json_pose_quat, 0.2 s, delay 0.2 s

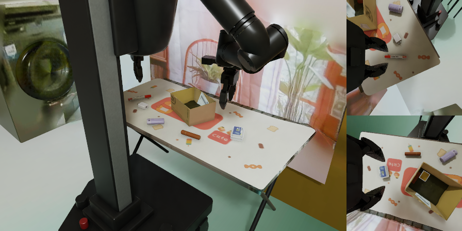R 291 -231 133, 1 1 -100, 98 21 1, 88. L 268 322 121, 1 0 -100, 47 88 1, 41. Camera -644 -723 672, 66 57 -50, 65 -76 0
{"right": {"position": [0.291, -0.231, 0.133], "rotation": [0.001, -0.630, -0.777, -0.005], "gripper": 0.088}, "left": {"position": [0.268, 0.322, 0.121], "rotation": [0.004, 0.241, 0.971, 0.003], "gripper": 0.041}}

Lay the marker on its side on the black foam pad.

{"right": {"position": [0.293, -0.274, 0.131], "rotation": [0.002, -0.583, -0.812, -0.003]}, "left": {"position": [0.264, 0.322, 0.072], "rotation": [0.001, 0.241, 0.971, 0.001], "gripper": 0.040}}
